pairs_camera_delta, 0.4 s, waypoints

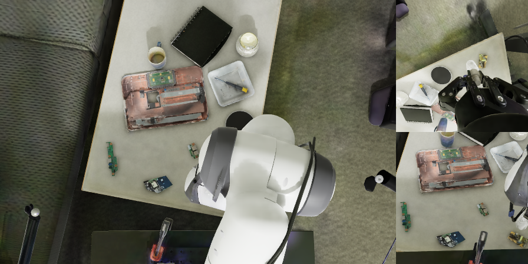R 117 111 1364, 0 15 99, -58 80 -12, 28. Camera 1470, 0 -15 -99

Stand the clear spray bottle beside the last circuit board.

position x=+2 y=+0 z=+5 rotation rx=+0.0 ry=+0.0 rz=-0.6 grip=-28
